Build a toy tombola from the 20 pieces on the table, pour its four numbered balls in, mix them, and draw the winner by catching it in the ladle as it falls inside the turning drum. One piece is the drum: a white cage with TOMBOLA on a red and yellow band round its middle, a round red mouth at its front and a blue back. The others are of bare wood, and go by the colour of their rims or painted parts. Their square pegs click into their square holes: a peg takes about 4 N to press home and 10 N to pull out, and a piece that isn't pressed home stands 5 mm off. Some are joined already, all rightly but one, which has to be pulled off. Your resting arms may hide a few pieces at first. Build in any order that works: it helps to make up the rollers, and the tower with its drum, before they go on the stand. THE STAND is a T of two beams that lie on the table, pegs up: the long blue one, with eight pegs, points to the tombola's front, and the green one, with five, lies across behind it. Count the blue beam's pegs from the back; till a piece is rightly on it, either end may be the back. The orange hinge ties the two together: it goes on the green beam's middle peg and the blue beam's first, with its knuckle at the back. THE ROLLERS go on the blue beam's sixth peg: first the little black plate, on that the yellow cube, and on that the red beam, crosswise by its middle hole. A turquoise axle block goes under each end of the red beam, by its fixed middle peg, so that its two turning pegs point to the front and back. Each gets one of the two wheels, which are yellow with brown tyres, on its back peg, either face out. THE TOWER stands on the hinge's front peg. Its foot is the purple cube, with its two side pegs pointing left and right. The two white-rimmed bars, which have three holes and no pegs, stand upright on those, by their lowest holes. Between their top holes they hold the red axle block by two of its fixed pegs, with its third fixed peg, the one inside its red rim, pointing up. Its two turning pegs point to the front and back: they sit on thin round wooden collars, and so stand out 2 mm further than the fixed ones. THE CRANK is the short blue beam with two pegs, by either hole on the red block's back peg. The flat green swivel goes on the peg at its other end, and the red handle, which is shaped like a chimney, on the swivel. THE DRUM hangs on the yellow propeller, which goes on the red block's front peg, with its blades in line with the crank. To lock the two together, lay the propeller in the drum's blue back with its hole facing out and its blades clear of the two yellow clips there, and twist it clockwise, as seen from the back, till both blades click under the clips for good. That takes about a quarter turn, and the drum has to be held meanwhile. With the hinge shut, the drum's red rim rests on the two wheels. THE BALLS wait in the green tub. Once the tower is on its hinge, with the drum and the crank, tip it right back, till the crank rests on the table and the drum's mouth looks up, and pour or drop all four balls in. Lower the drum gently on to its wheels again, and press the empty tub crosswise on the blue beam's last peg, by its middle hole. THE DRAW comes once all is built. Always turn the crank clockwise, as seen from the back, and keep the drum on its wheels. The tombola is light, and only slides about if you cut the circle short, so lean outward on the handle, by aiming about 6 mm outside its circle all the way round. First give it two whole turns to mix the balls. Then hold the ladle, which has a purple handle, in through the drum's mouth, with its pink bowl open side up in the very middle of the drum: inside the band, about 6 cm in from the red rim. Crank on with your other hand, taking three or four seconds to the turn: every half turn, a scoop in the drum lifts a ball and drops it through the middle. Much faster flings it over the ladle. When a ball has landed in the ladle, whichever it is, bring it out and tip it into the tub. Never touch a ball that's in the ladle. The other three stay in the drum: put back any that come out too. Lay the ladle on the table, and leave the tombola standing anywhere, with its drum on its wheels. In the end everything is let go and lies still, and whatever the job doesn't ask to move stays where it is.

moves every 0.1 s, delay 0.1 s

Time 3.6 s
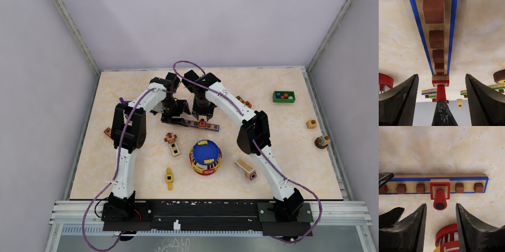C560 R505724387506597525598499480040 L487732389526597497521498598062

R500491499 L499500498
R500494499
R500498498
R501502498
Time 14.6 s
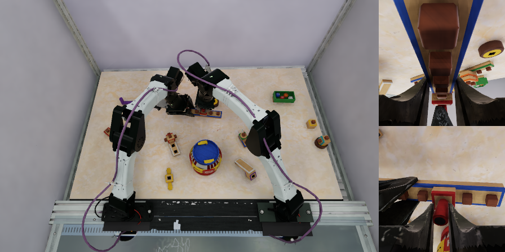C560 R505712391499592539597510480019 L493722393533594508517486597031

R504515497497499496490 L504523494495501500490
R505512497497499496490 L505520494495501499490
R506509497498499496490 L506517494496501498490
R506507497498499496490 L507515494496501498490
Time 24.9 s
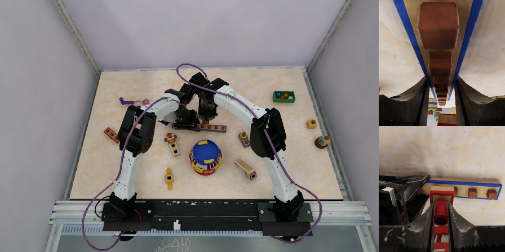C560 R508723385497595531600505494017 L499740383524597499511498599031

R498501499 L492505498498498502490
R498503499 L492505498498498502490
R499502500 L492505498498498502490
R500502500 L492505498498498502490
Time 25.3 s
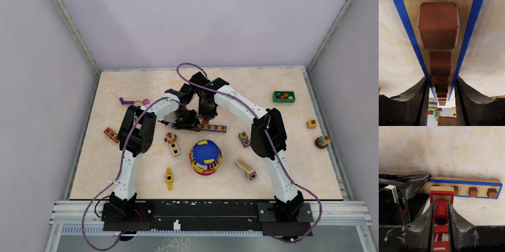C560 R508722385496595531600506494017 L499740383524597499511498599031

R500502500 L492505498498498502490
R500503500 L492505498498498502490
R500503500 L492505498498498502490
R500502499 L492505498498498502490
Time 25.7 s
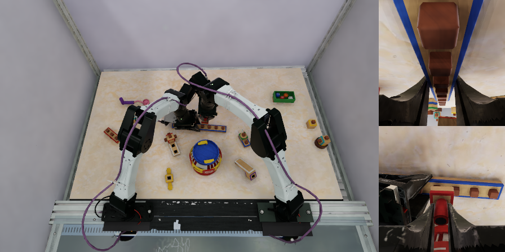C560 R507722386495595531600507494017 L499740383524597499511498599031

R501502499 L492505498498498502490
R501503499 L492505498498498502490
R501501499 L496503499499499501514
R500500500 L500500500500500500514
L500501499499500500513
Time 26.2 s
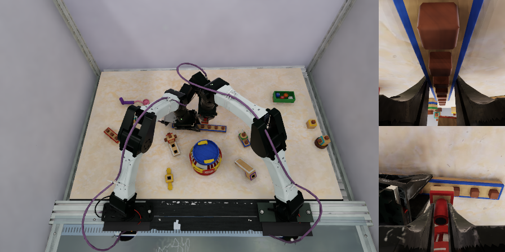C560 R507722386495595531600507494017 L500740384525597500511497599037

L497501498
R501499500 L491499498498499503500
R503498500 L487497498497499504500
R508496500500499499490 L479489495496500505500
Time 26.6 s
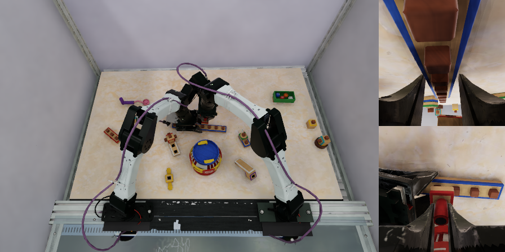C560 R507722386495595531600507494017 L502740383527596500512497599044

R513493499499498499490 L472481493495501506500
R524492496498495496490 L458462496497503507500
R533490492497492494490 L448443502501505508500
R542490486494487490490 L443434524517513512500
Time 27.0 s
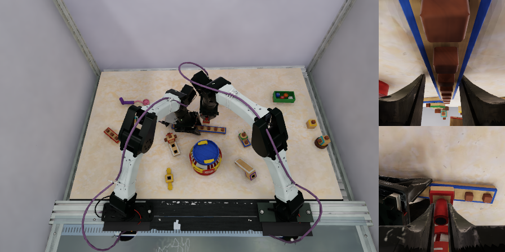C560 R510722386496595531600506494017 L499740380524597493517503599044

R546491482492484487490 L443428544533522514500
R548494479491482486490 L456437554544529519518
R549498476489481485490 L467450558548532522518
R549498475488480485490 L475462561548531526513
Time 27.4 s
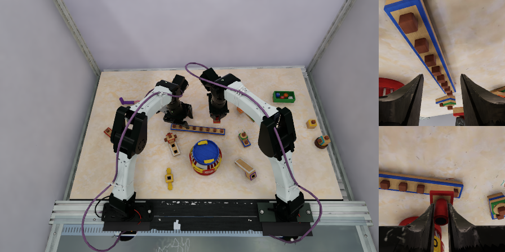C560 R522719383501597526600498505017 L488729387513599509538487592055

R547496476488480485490 L478470561547530529500
R546495476488480486490 L480470557545527533500
R546495476487480486490 L480464559546525535500
R545497477488480487490 L477456560546520537500
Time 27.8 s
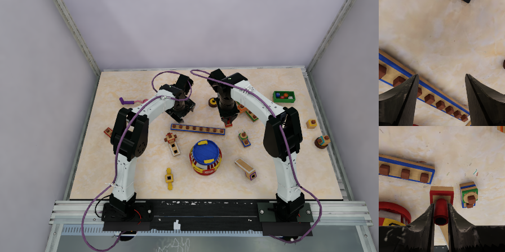C560 R533718378507598517597489521017 L486732397499592540571473565062

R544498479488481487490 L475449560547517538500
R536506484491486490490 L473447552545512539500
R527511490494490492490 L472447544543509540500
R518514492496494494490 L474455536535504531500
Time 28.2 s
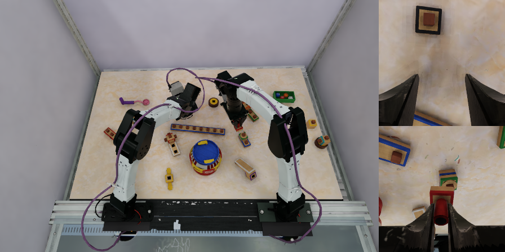C560 R543719373513599509592485536017 L483735405485573567592486536062

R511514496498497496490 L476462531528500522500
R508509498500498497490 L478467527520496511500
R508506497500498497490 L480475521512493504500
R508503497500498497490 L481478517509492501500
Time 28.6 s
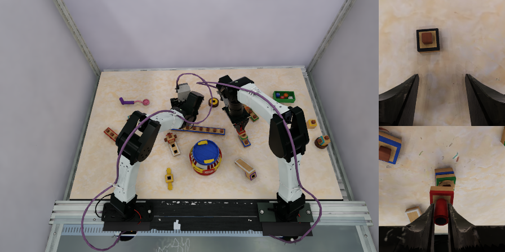C560 R545723371515599506591484538017 L482734409479556580597501525062

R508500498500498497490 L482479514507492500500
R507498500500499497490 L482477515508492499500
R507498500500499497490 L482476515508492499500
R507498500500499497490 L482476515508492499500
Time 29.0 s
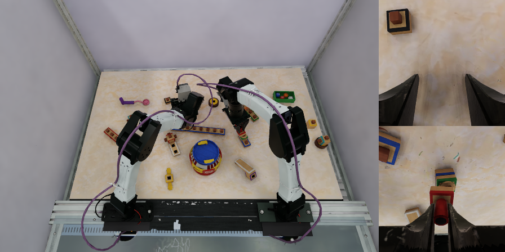C560 R545724371515599506591484538017 L481735409479555580597502525062

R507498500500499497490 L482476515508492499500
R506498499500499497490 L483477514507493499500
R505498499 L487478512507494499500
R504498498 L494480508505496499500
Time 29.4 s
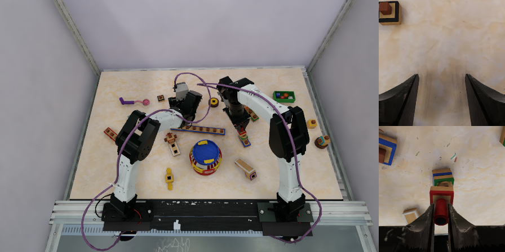C560 R546723371516598506591483538017 L477734411474553581596502529062

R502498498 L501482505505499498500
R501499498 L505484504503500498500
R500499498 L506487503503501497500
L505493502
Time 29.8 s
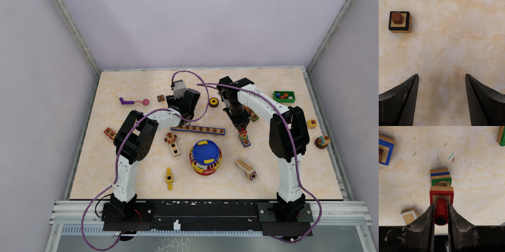C560 R547723371517598507590481539017 L476730412472550582595501532062

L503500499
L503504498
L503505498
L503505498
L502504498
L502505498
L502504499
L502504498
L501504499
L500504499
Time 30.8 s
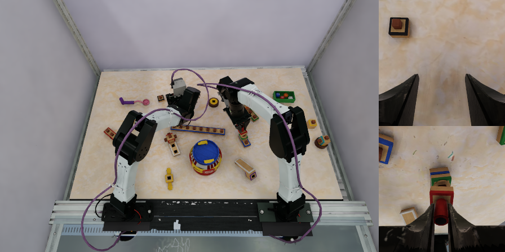C560 R547723371517598507590481539017 L476728413473549583595499532062

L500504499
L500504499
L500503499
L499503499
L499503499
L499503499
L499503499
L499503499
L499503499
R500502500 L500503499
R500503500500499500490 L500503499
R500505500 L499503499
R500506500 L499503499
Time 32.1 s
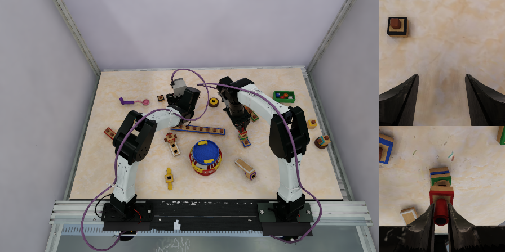C560 R547723371518598506590481539017 L477728413474549583595498531062

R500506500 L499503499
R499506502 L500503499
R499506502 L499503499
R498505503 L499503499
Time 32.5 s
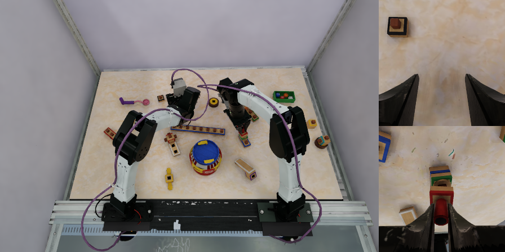C560 R548724370518598505590481539017 L477728413474549583595498531062

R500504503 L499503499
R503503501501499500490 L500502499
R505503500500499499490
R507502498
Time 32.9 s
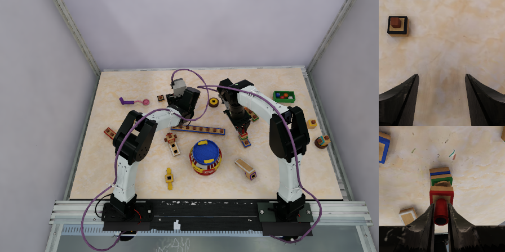C560 R548725370518598505590481539017 L477728413473550583595499531062

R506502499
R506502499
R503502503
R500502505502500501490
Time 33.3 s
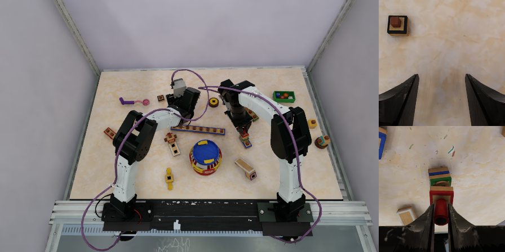C560 R549725369519598504590481540017 L477729413473550583595499531062

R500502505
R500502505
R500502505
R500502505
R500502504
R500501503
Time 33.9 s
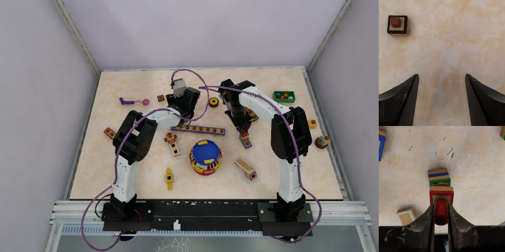C560 R549725369518598505590481539017 L477729413473550583595499531062

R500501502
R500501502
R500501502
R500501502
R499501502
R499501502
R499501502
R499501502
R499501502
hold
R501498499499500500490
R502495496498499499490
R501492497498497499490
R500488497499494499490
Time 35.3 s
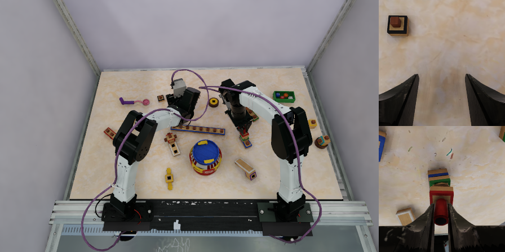C560 R549725369518598506590481540017 L477729413473550583595499531062

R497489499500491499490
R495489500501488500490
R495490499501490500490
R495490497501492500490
